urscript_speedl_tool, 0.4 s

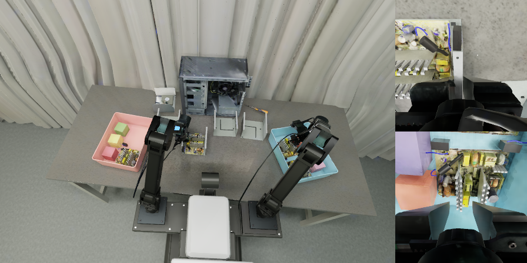R 552 1046 562, -7 96 27, -96 0 -27, 34. L -89 1095 601, 1 96 28, -100 -1 8, 2. Camera 1146, 0 86 51, 100 0 0

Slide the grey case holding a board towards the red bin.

speedl(in_tool([0.000, 0.000, 0.000, 0.00, 0.00, 0.00]), a=5) # right
rq_move(151) # right
speedl(in_tool([0.118, 0.071, -0.061, -0.01, 0.00, -0.01]), a=5) # left
rq_move(255) # left
